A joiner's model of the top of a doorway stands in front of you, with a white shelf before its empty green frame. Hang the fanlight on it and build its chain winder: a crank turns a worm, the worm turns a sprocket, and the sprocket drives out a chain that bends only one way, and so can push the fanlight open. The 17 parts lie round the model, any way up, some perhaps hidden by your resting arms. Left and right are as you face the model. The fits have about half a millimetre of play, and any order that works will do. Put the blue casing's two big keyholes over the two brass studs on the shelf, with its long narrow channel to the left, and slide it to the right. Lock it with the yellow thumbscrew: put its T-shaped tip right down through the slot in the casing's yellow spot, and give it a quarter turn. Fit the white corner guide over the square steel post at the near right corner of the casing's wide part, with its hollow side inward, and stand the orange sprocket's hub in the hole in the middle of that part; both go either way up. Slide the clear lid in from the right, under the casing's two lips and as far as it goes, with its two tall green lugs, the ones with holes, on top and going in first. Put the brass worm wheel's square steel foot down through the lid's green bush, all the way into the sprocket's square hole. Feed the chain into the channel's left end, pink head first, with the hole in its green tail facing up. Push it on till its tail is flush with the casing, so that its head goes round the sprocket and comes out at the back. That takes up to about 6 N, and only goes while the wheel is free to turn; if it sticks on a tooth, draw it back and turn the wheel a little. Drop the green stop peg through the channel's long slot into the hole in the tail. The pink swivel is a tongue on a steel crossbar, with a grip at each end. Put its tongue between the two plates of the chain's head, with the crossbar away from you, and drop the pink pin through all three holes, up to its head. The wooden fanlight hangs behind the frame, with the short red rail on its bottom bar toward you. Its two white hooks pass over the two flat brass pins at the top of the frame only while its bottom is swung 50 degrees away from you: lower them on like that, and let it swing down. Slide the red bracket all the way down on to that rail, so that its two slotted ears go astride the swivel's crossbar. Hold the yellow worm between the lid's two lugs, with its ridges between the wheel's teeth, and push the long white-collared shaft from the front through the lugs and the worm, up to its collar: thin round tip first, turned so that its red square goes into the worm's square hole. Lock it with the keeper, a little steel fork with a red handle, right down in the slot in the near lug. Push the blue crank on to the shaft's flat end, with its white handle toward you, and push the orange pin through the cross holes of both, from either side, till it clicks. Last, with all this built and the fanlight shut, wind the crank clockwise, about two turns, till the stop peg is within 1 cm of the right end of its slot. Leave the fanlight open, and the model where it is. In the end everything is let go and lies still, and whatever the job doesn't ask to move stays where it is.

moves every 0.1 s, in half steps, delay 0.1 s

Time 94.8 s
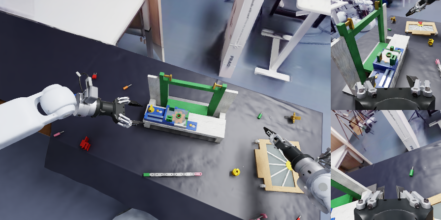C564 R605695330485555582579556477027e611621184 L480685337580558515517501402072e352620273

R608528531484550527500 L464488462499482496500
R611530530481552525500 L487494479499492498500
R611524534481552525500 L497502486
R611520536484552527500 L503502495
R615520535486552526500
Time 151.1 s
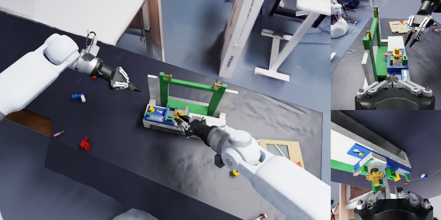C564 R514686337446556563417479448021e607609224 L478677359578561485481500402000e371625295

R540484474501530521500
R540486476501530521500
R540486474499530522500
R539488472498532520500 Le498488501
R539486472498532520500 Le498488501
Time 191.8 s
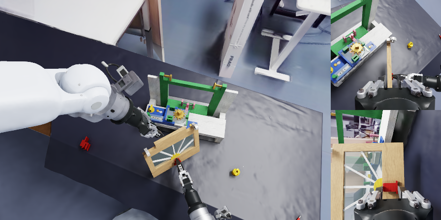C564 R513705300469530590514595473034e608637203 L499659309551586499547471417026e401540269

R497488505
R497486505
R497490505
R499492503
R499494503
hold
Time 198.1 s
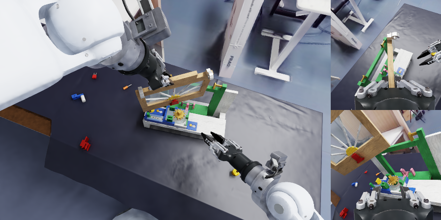C564 R537668317449543574582550527045e611615180 L507620333543586528525519405012e418528247

R541458541511482469500 L532498557531516504490e500510538
R541458541511482469500 L533498554532518506490e491514547
R539458542509484472500 L537498553528520503490
R540456544509484472500e503500539 L537504553528520501490
R539458542509482472500e503496541 L531514555528518503490e492522558
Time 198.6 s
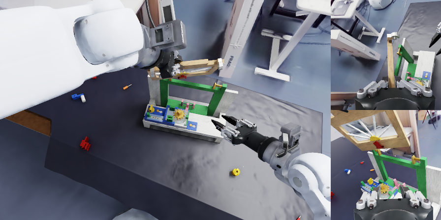C564 R544658326449552569586522547045e612613188 L515620347546577544508546411012e419530256

R537458540510484473500 L527536548527516504490e484530571
R538462538510486473500 L528552539521516499490
R526474527507490483500 L520544521511512501490
R515490514502498493500 L511546521509508501490e492530551
R508502504 L517552530515508499490e488540565
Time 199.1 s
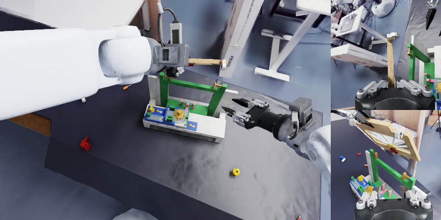C564 R550649333451557566580500559045e612611197 L521629358551569552496562422012e419536269

R504504501 L517566524513510500490
R504504501e499480498 L520568521513512500490
R504504501e499478498 L515566527513510500490e505544559
R506506500 L510564524511508502490e499548559
L510542516506506500490
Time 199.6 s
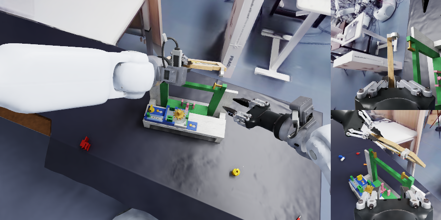C564 R551649333452558566581500559045e612609197 L524645365555562556488572431012e420545283

L511528513506504498490
L510522518508504497490
L505526515506504500490e495530529
Re498478501 L506520513506502500490e491530528
Re498476501 L506512511
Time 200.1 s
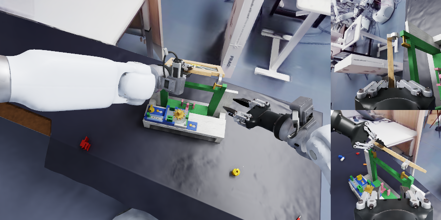C564 R551649334452558566581500559045e612608197 L526654368557560556485575435012e420552291

L509508508504502499490
L504506507
L504508505
L501510504e492518513
L503510503e488520515
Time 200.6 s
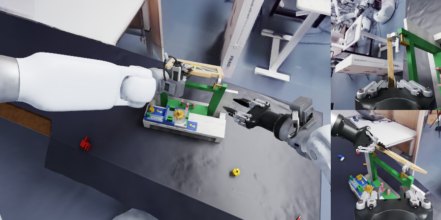C564 R551650334452558566581500559045e612606197 L526657369558559557485576436012e420556294

Re498484501 L503502503
Re498486501 L505494503
L504490505
L504492505
L502492506
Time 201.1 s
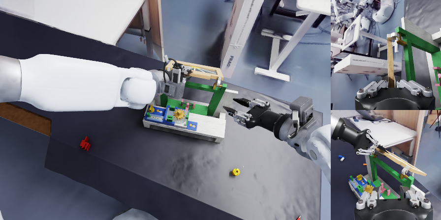C564 R551649334452558566581500559045e612604197 L527659369558559556485575436012e419558295

L502492506
L501494504
L503496501
hold
hold
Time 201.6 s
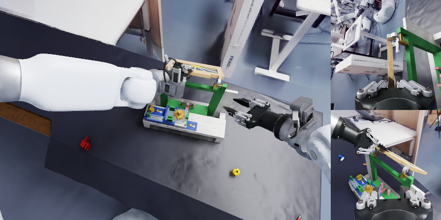C564 R551650334452558566581500559045e612604197 L527658369558559557485576437012e419558295

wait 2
L500506500
L500512500
L499514498
L497514499
L497516499
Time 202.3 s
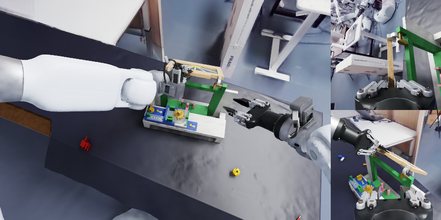C564 R551650334452558566581500559045e612604197 L527659370558558557486576437012e419559296

L497514499e493514511
L499510498e491512510
L499506498
L499506498
L499506498
